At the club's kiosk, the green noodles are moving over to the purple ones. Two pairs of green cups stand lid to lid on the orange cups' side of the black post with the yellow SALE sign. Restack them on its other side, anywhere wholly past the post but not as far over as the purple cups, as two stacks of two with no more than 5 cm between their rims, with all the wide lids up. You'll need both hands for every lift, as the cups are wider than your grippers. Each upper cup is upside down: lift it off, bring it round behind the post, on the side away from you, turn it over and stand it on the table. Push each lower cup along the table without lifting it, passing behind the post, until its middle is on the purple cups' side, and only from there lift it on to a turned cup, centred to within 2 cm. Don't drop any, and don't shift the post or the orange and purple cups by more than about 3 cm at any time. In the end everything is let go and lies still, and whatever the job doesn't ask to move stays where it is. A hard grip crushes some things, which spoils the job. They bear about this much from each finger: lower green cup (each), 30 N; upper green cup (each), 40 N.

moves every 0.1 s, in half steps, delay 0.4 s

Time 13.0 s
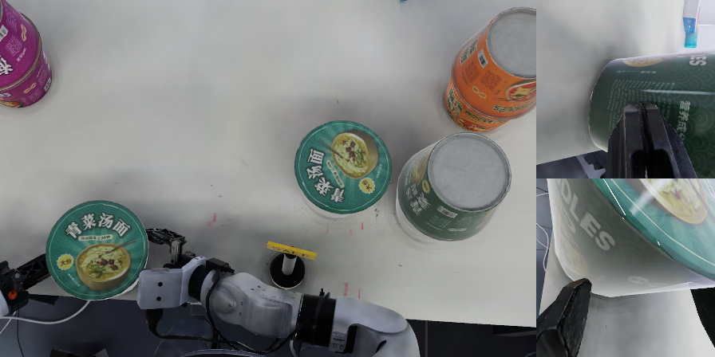C574 R454734289418544536512452587068e534702259 L426732288570540559535409522000e416685240

R540500497500502500500 L460502503499498520500
R527484480493498514500 L461496511506504526500
R506464464486496529500 L467492520510510531500
R497444452464500538500 L476490532516516537500
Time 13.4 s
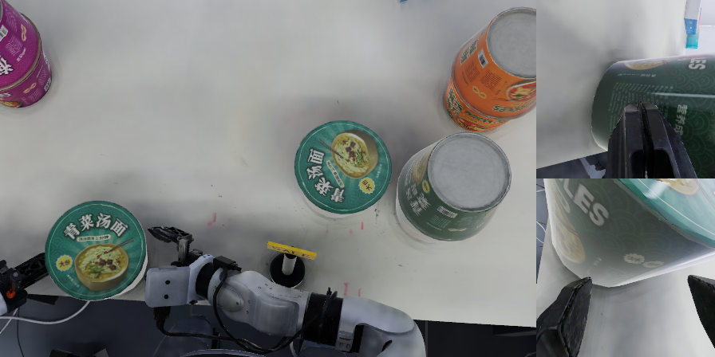C574 R457735291419545537512451586068e537702258 L425732289570541558536409521000e416685242

R499430448447506542500 L480486539521520539500
R491394456443508544500 L490476557531526542500
R486366465449510547500 L496470566535530546500
R456354471475496542495e474510502 L502472564535528542500
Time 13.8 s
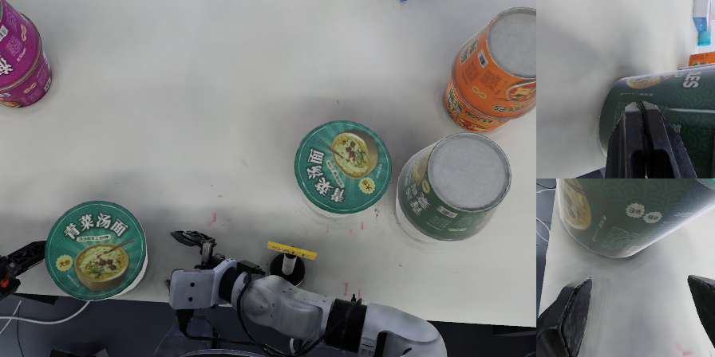C574 R464735287417543535517459590068e544702255 L422731294567548557551415512000e416684245

R434358472498484536495e449508521 L504476556530524536500
R450356495522490535495 L505484542524518529500
R483354517534504536500 L508490534519514521500
R528356536538520538500 L508494526515510515500
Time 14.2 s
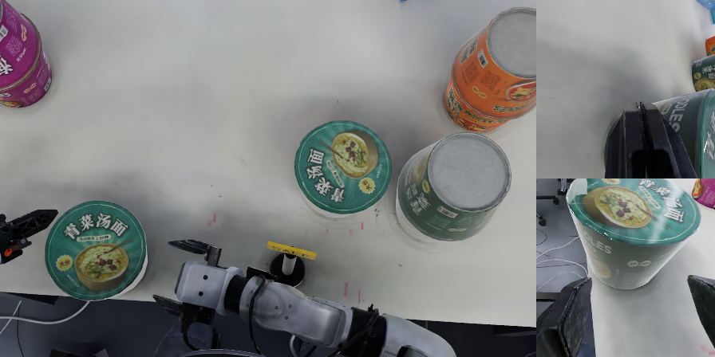C574 R462717282410531530528491595066e545703253 L424726306566550555568429483000e416682249

R553356545543528539500 L507494522513508513500
R585368547541534539500 L509494519513508511500
R603382545538538538500 L513494519513508511500
R617398547538544532500 L515494521513508509500
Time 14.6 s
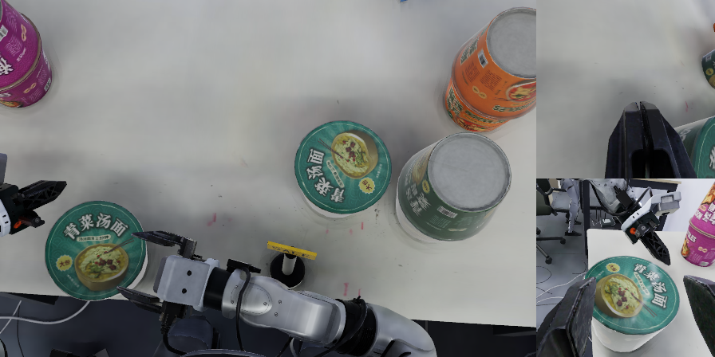C574 R456695285406510533530481593062e542703255 L428723314566551555573441466000e417682253

R623404544538546528500 L515496519513508509500
R629424546533552520500 L515496519512508507500
R635438547531556514500 L513496517510506507500
R639458545526558506500 L513496517510506507500
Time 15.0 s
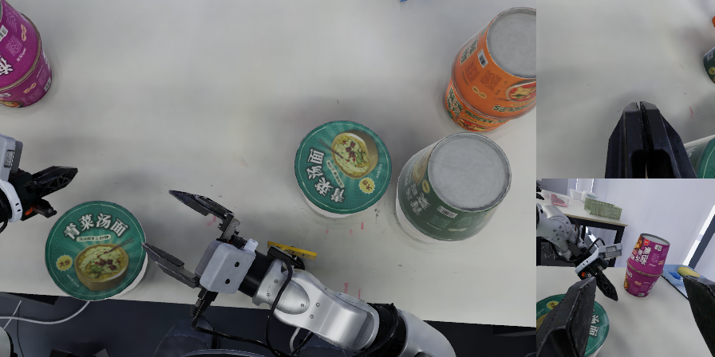C574 R473677295417485553555470578062e549702251 L432722318567550555574448457000e418683255

R645472543524560500500 L513496517510504507500
R647488535520562495500 L513496519510504507500
R648496529517564491500 L515496519510504507500
R635530511505558486500 L515498519510504507500
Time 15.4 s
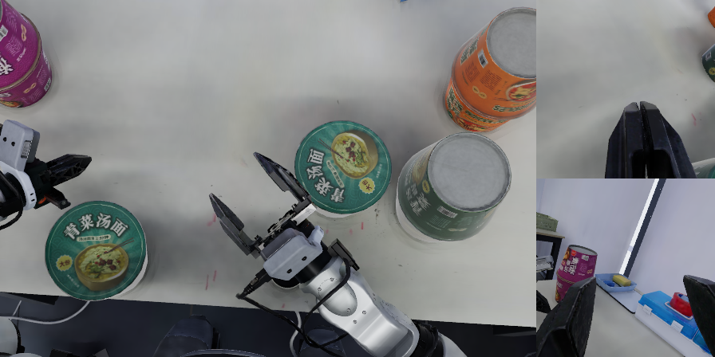C574 R494669303436471571576464554062e556701243 L436721321569548554572453449000e420684257

R620558498495550484500 L515500519510504505500
R583592475479534485500 L515498519510504505500
R552606461471522490500 L513500519508502505500
R521618447466512496500 L511504517508502505500
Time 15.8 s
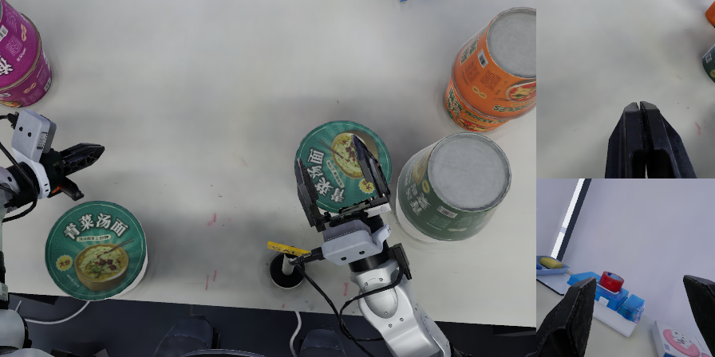C574 R523671310468468589588456516062e560698230 L441720325570547554571460443000e421685259

R502622444462508500500 L513504517506502506500
R487630449460504497500 L511506515506500506500
R481634457459502491500 L511508513504500506500
R484632475465500478500 L513510513504500506500
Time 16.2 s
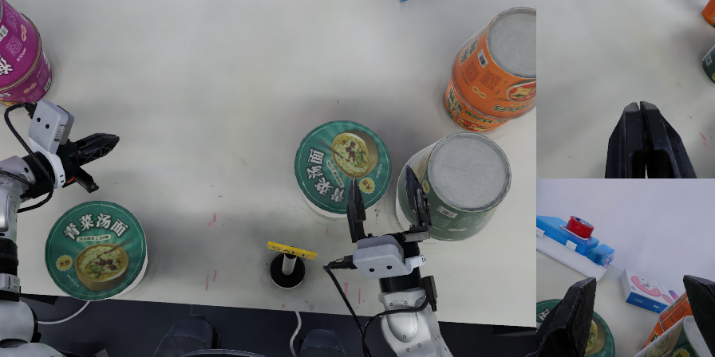C574 R535689306483485597587451508062e561696218 L446719329571545554570464438000e423686261

R491630487466498468500 L513510513504500504500
R505598508478500463500 L509512511502500504500
R515572521486502465500e488524527 L507510510
R511538513493502478500 L498508506
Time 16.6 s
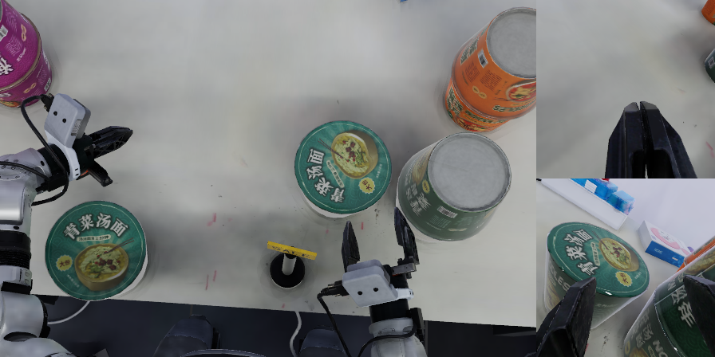C574 R535715298487512598584448518062e558695212 L451720332572545553568469434000e426688264

R502520502495500492500 L492506501
R498502494 L488504501
R494498496 L488502501
R492494497 L488502501
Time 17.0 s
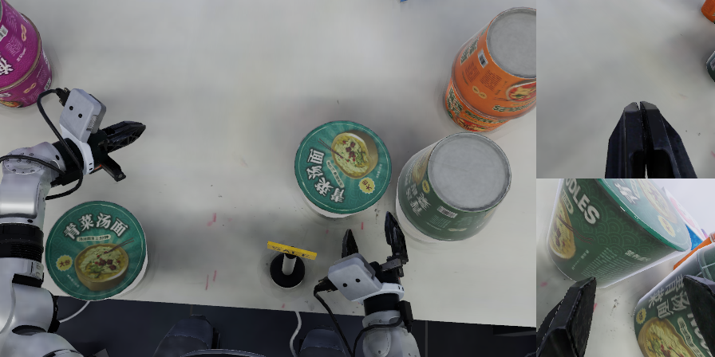C574 R537729301492524597572434523062e557698216 L455722333572545553568470433000e428688266

R492494497 L488502499
R494496496 L490500499
R496498498 L492500501
L494498500
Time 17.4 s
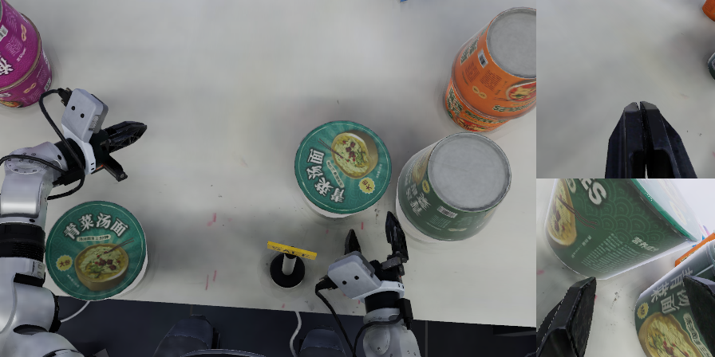C574 R538730301492526596571433524062e556699216 L454722334572545553568470433000e428688266

L496500500
hold
hold
hold
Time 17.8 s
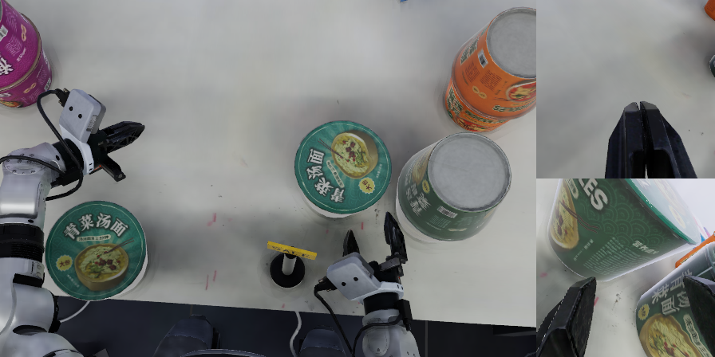C574 R537729300491525596571434524062e556699216 L454722334571545553569470434000e428688266

R491496513502498506500 L512506507502500502500
R482492527503498510500 L527512516502502504500
R482494529490496505500 L546518527504502506500
R489502519476494496500 L554522533504502506500
R488506531469486488500 L548522527
R481504553469480484500 L537518520
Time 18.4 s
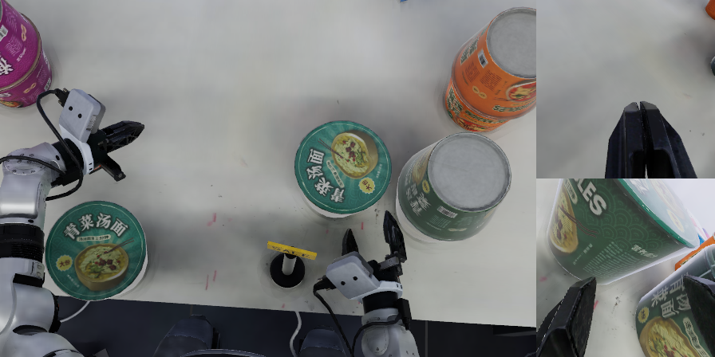C574 R536727303490522597573435522062e556699217 L455723335571545554569471434000e429689267

R470508568473480488500 L525512512500500504500
R466514566477482489500 L523508511
R464520562477480489500 L523504511500500502500
R458516565479476489500 L525504510
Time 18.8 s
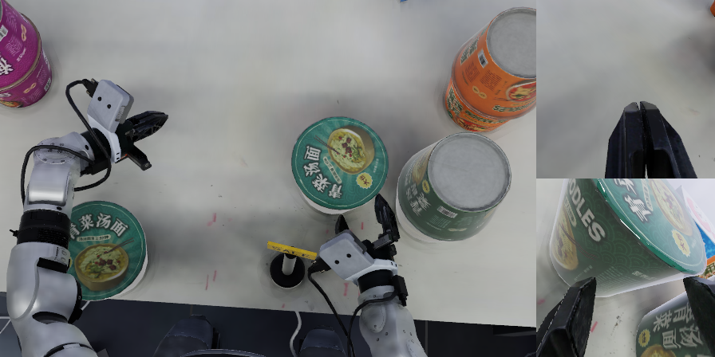C574 R532726310484535592567435536062e557701226 L462726339570546555569474433000e434690271

R456514563479468485500 L529506510500498500500
R452514563479464483500 L535508512498498500500
R451512553483464485500 L537504512500498498500
R449510547489468489500 L533504512500498498500
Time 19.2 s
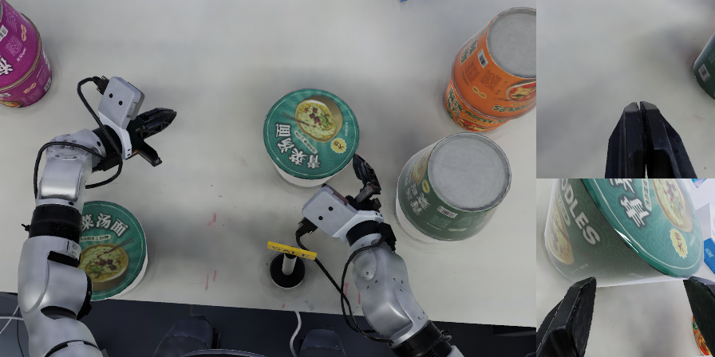C574 R525727322475545585557436551062e556700243 L465727341569546556571474434000e437690272

R456506533494474494500 L530502506500500496500
R464502528498478498500 L532498504500502494500
R483498519500488500500 L524496502
R491492513 L518494503
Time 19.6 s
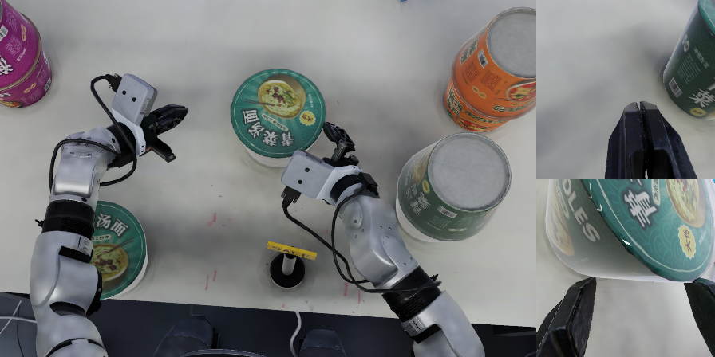C574 R516728332462556574539437567062e553696256 L469729343568546557572472436000e440691274

R499488510 L512494503
R499486510 L512494503
R499486510 L512494503
R499486510 L512492501
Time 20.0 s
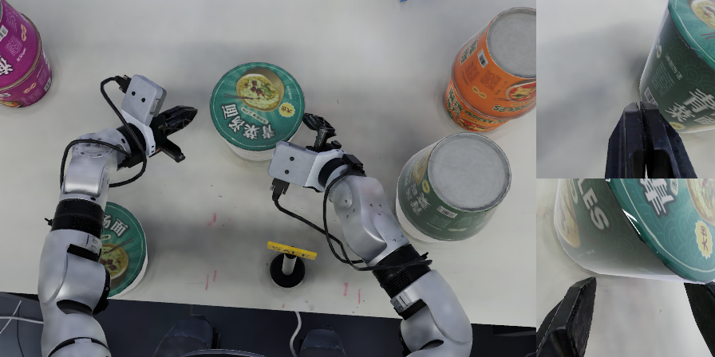C574 R511730334456558569531438572062e550695261 L472730343569546557572470437000e442691274

R501488508 L510494499
R500492506 L508498499
R500494504
R502494504
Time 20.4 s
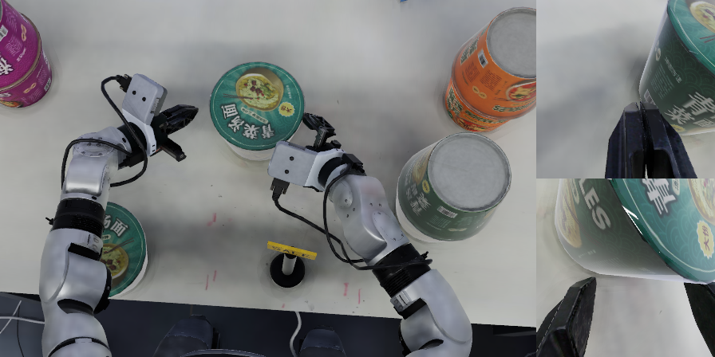C574 R511730335456557569531438572062e550694261 L472729343569545557571470437000e442691274

R500496502
hold
hold
hold
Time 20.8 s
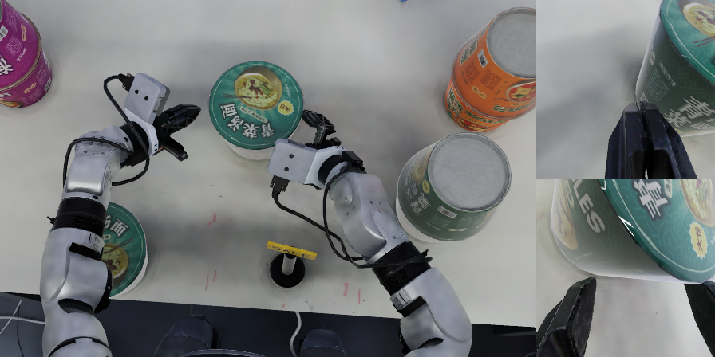C574 R511729336456557569531437572062e550694261 L473729343569545556571471436000e442691275

R503498510482498505500 L516496507501494490500
R505498520465496510500 L531492516501486482500
R509500517470496508500 L531488512501488478500
R508508503482498505500 L522488505499494482500
R494502496496496502500 L522486497501502486500
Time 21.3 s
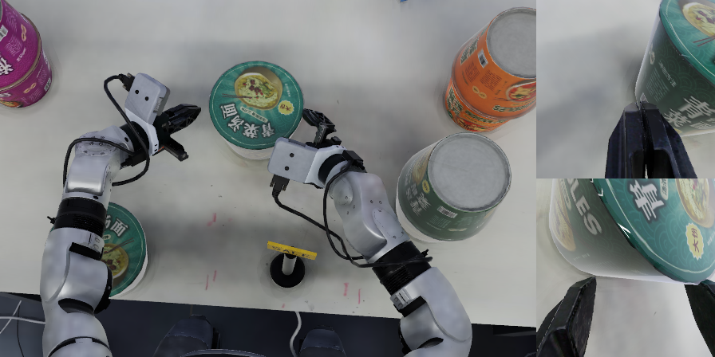C574 R511729336455558569531438572062e549694262 L474729343570545556571471436000e443691275

R478490499500494504500 L530488492501506488500
R460480499505490508500 L537484490503510488500
R444474496507484510500 L547478489503514488500
R450470495507484510500 L545470489505514484500
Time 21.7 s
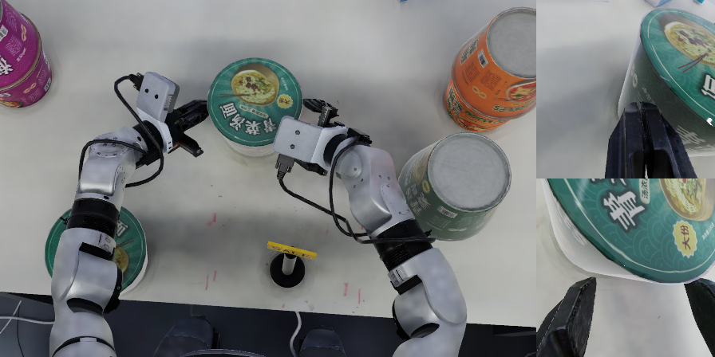C574 R511728338451564559531450581062e547690267 L479727344571537559570464438000e445692275

R456468495505484508500 L543462489507514482500
R457454493505480510500 L539446487508516475500
R457444489505478512500 L533434486510516471500
R444436476507470520500 L516426471510520465500
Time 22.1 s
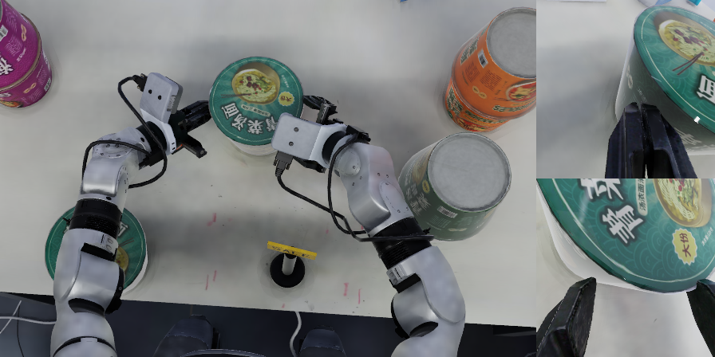C574 R510726339451563560532449580062e547689267 L480727344572537559570464438000e445693275

R432430464510464527500 L497420460510520461500
R410422448512456535500 L476414439509522455500
R404418434513452539500 L461408428509524451500
R397416424511452539500 L453404417509522447500
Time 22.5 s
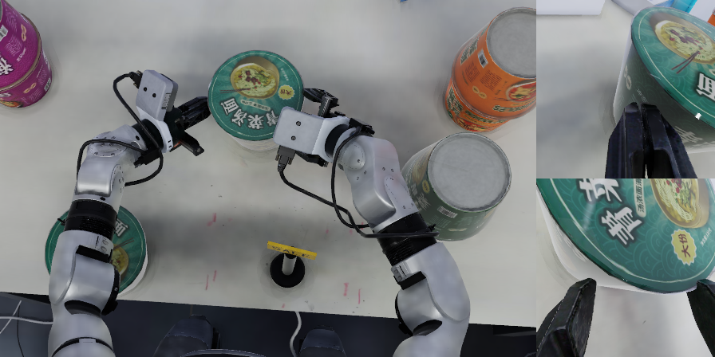C574 R510720340447561559530448580062e549688267 L480721343576528558564460435000e442693272

R397416420510452537500 L446402415509518445500
R398422416508456532500 L444404411510514441500
R398426414506458528500 L440406410510510441500
R396434412501460520500 L436414406512504439500
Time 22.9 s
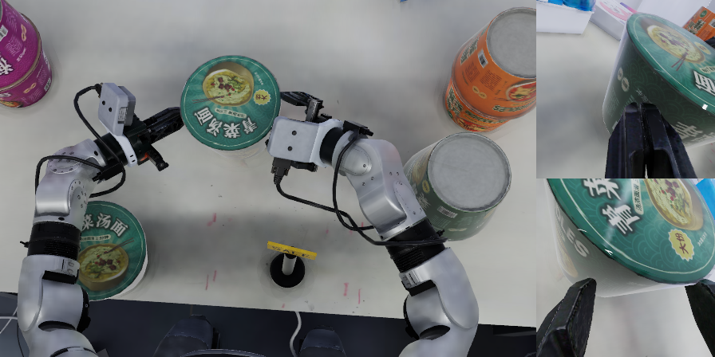C574 R498709332426547549522449583062e551689266 L469711333584511554551450430000e433694264

R396442410499462514500 L434418404512502439500
R396452408498464506500 L434426402514498439500
R396460405498466500500 L431434398514494443500
R396476403495466492500 L431448394515488449500
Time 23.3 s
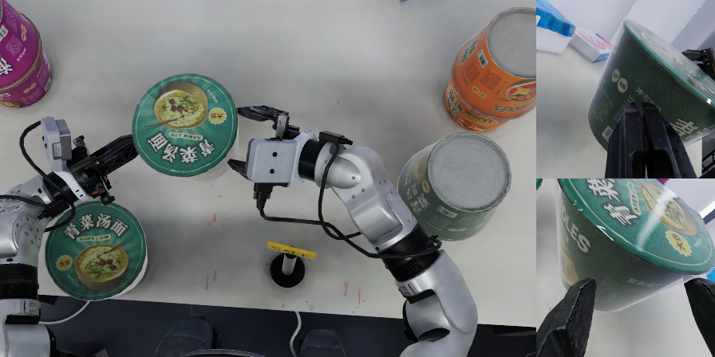C574 R484698321413535534513449585062e550689266 L455702319583487554536439430000e425695251

R398486402497468486500 L433458390513486457500
R404504406499470480500 L441472394510482467500
R412516409500472474500 L449482397504482474500
R429526424504474474500 L467496416497486482500
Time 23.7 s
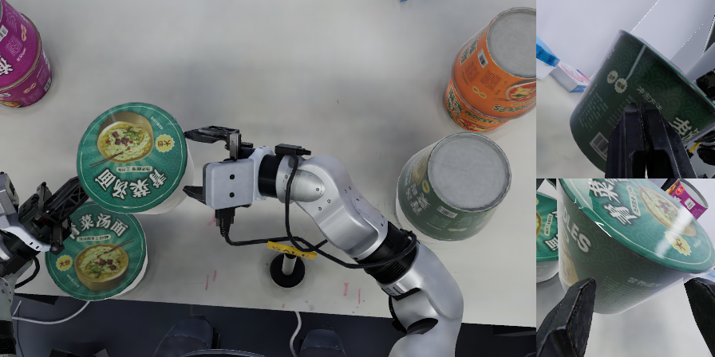C574 R469690309409535520499449586062e544687270 L441695303568461561524433430000e424696234

R442532436506478474500 L480506433491490489500
R461524452503482484500 L496504462494498494500
R473512462502484494500 L503498482
R480502467500486502500 L508492493500506500500
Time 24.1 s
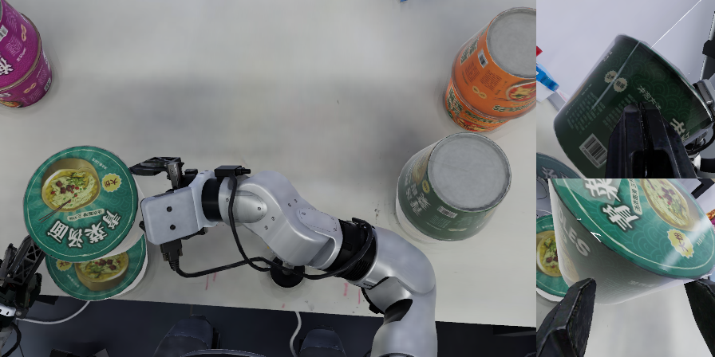C574 R456691299413549511482449584062e536683275 L430694286550450571523429433000e426695220

R480498465500484504500 L508494493
R480496465498484504500 L508494495e504502498
R480498463498484504500 L506496496e504502498
R480498463498484504500 L506498496
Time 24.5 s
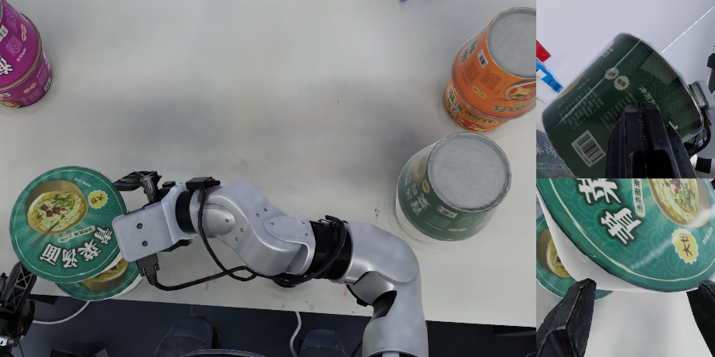C574 R454694297418556511477449583062e532680277 L429695282547451573524427436000e428694214

R480498463498484504500 L506500496498504502500
R480496463498484504500 L506500496
R480496463498484504500 L506500496
R480496463498484504500 L506500496496506502500
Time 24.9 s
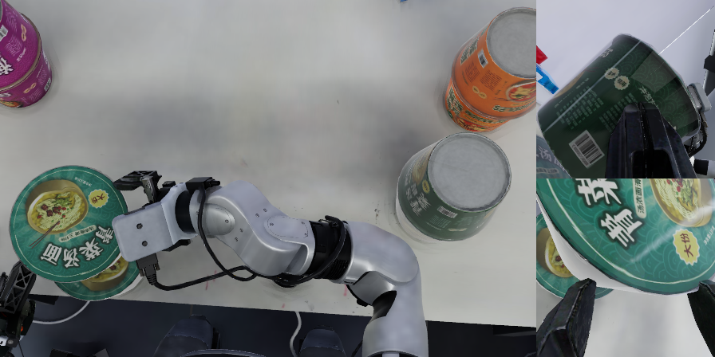C574 R454694297418555512478449583062e532680277 L429694282546449573523428435000e429694214

R480496463498484504500 L506500496496504502500
R477512455500482496500 L503510490492502501500
R472526446499478490500 L501518484488498501500
R476534445501478486500 L505528482482498501500
R481536447501478486500 L509534485480498501500
R483532453501480488500 L513530489484502503500
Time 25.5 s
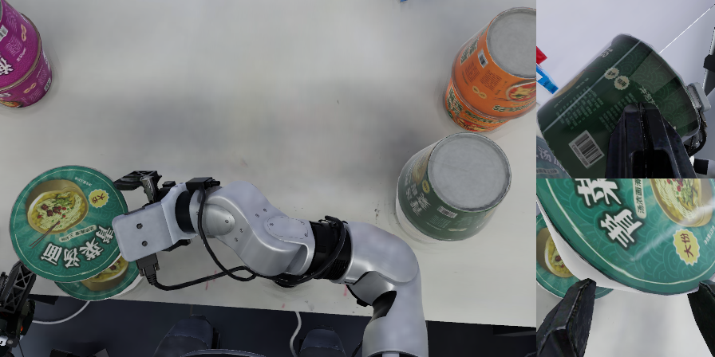C574 R454695297418556512478449583062e532680277 L429694282546449573523427435000e429694214

R483526457499480492500 L513526491488504503500
R479516457498480498500 L512518493492504503500
R477508455498480502500 L508512493494504500500
R486506469498486502500 L495506492496500500500
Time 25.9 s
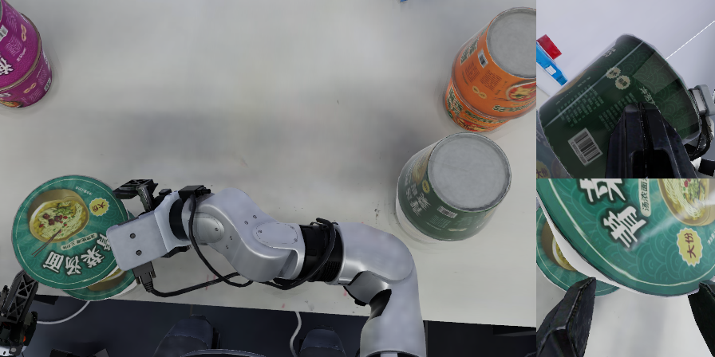C574 R454700296424563513472449582062e531680277 L429699279543456579525422443000e430694212

R495508482498492500500 L485506491494498500500
R499508490496494498500 L483502491494496500500
R506506498498496496500 L481498491
R513508509498500496500 L482502493494496502500
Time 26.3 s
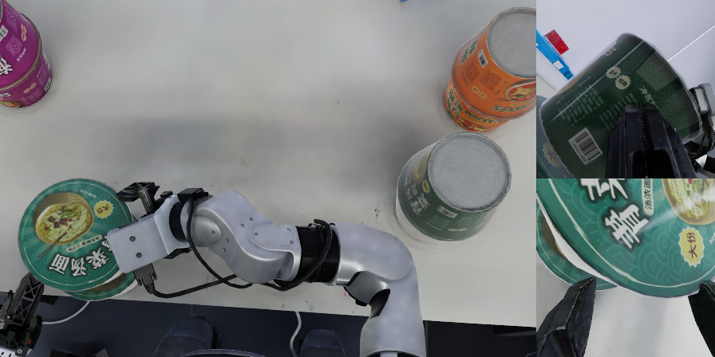C574 R455703296425565513470449581062e531680277 L429701279543458580526421444000e431694211

R519510519500502494500 L480506495490494503500
R526502526500502500500 L469500492494488502500
R530496532500504506500 L457492489496484504500
R532472528507502520500 L450486505496492504500
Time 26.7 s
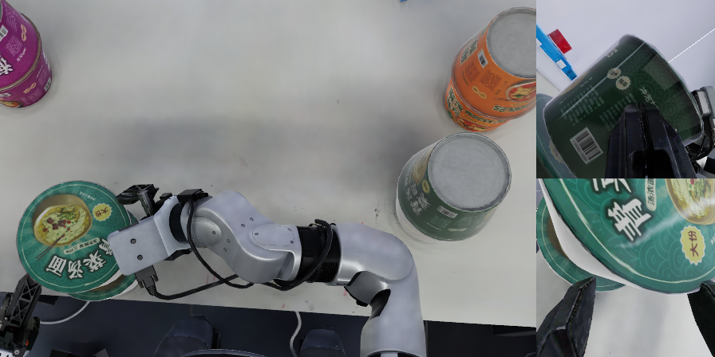C574 R455703295425566511468450581062e532680277 L428702279543459581526420446000e431694211

R531452522516500529500 L450484527494502504500
R536424524531502546500 L456476557493512512500
R538404526540506558500 L459472573493514518500
R546392531550516567500 L477468584492520529500
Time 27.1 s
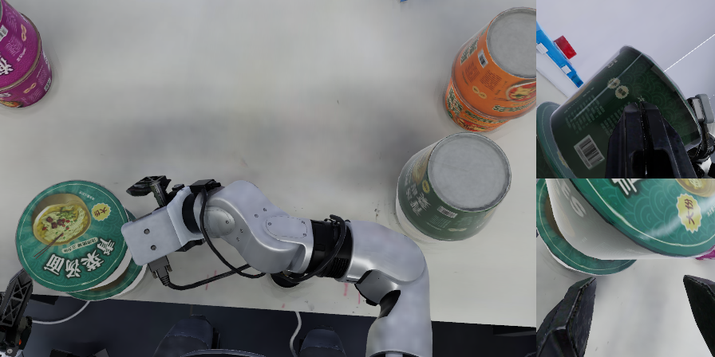C574 R459703299425565511468450580062e535680276 L425701279540460582529420447000e429693213

R548384531555522569500 L498472586490524535500
R564384530556530567500 L523468585491526543500
R578386529558536562500 L540464586493526547500
R602404530557546552500 L557452582501524546500
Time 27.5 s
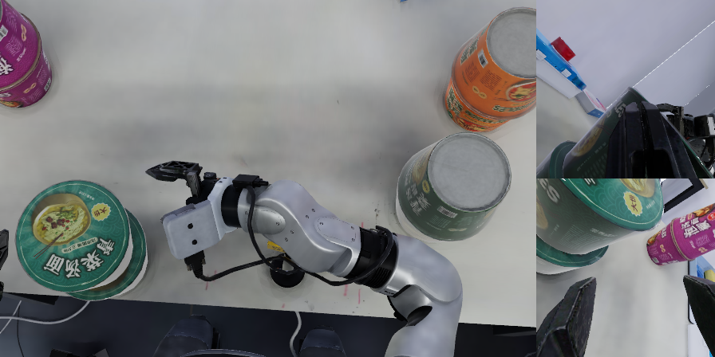C574 R466692303411541522487432572062e546685271 L419695292551463578531424443000e421690224

R616418527555550543500 L567440580507522544500
R623440518548552533504 L577432569512520537500
R623450510546550527500e522524430 L582426563516520535500
R628462498547554519500e519520423 L592430554516518535500
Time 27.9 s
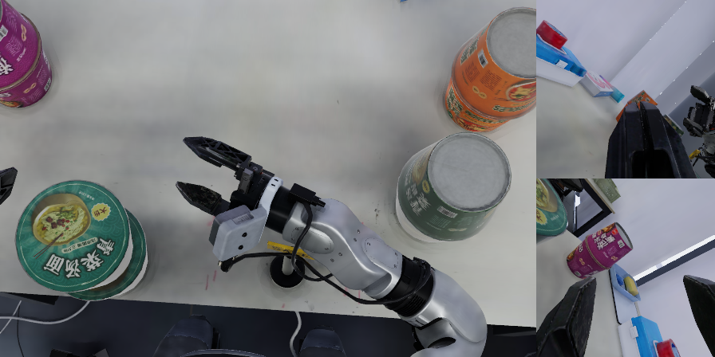C574 R479671309413490547533416542062e555692259 L426684311574479564539435435000e416683243

R636464491549558513500 L598434552514516537500
R641470479552562503500 L609452547510516537500
R645474473554564499500 L617468547506516536500
R634482465551562489500 L627506542496516530500
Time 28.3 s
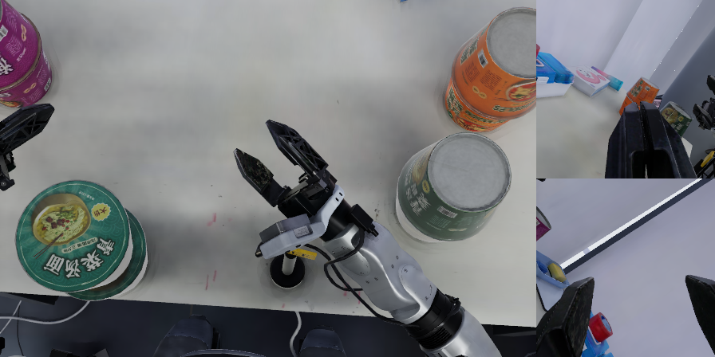C574 R502663311435460565556417506065e560695246 L442667324585487550540454421000e418676258

R624490462545560483500 L631532538490516527500
R611498457540558475500 L630556532488516525500
R607502455538556473500 L628562526490514525500
R601508453534554466500 L626570520494512528500
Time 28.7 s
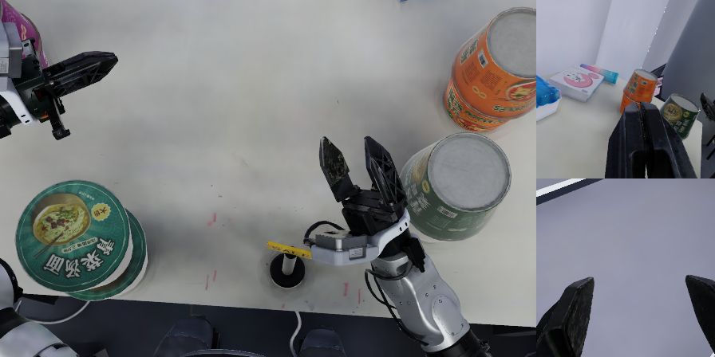C574 R527658307462439569551424461065e563696233 L465657331592501538537470412000e425669272

R599512454532552462500 L625570516498510532500
R595534458519552459500e497490458 L623576508507510540500
R596554466509552459500e494494464 L620580502515508545500
R593582476495550458500 L616586495527512550500
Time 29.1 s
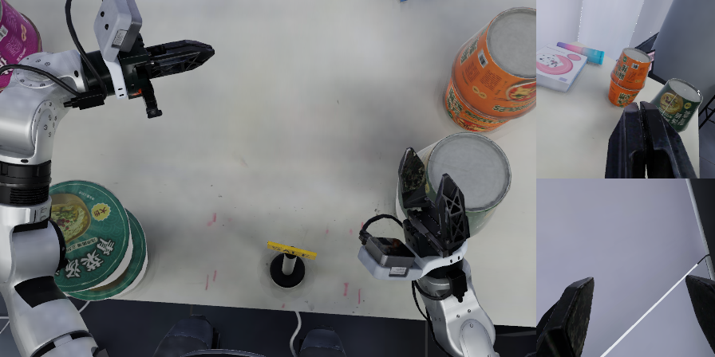C574 R544657300474428565527430433065e564694225 L487665335595514527530469410000e436668281

R591600486485548455500 L614586491538514554500
R584614495475544456500 L603584487552518555500
R578620497469538456500 L595582486562522556500
R556620502463526460500 L583574481569528550500
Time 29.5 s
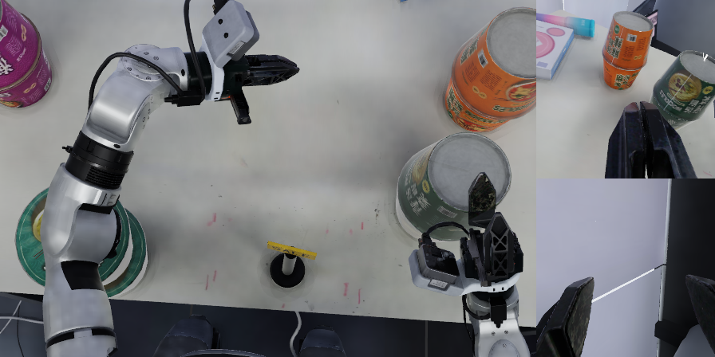C574 R562664293477426564486438423065e563693218 L513679334591538519527483405000e453668286

R540622505460518463500 L577568477571534544500
R520616507458508469500 L562560474568538532500
R510612505456502473500 L556556470564540526500
R500588504463496478500 L539544477551534517500
